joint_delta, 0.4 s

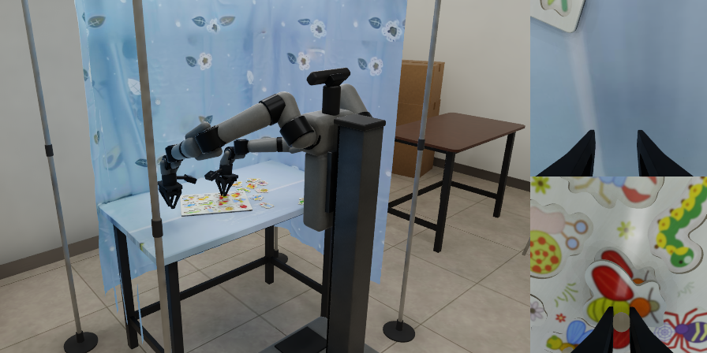R joints -39 -4 -50 -67 -41 35 -78, 512 85 46, -3 16 -99, 98 19 0, 11. L joints -47 59 -53 -81 -15 5 -69, 476 362 82, 0 0 -100, -100 9 0, 28. Camera -1060 1173 820, 72 -61 -34, -65 -76 0

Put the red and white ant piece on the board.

R505494505511498492505494 L500500500500500500500501
